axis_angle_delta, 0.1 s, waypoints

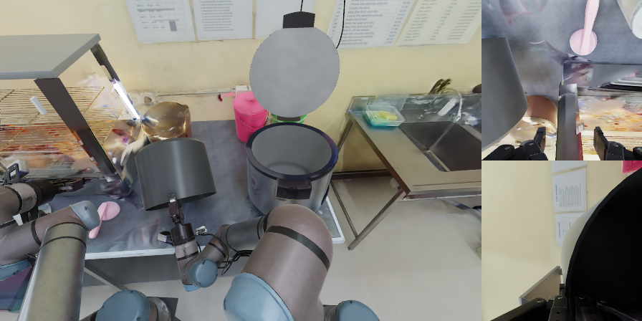R 354 262 263, 80 35 48, 48 11 -87, 7. L 337 578 350, 77 8 -63, -11 99 0, 61. Camera -85 -9 916, 69 3 -72, 4 -100 0

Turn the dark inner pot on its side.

right position: 2.8 0.6 1.0; rotation: -0.27 0.93 -0.26 4.1; gripper: 0.0
left position: 0.1 0.0 0.0; rotation: -0.02 -0.86 -0.52 0.3; gripper: 6.0
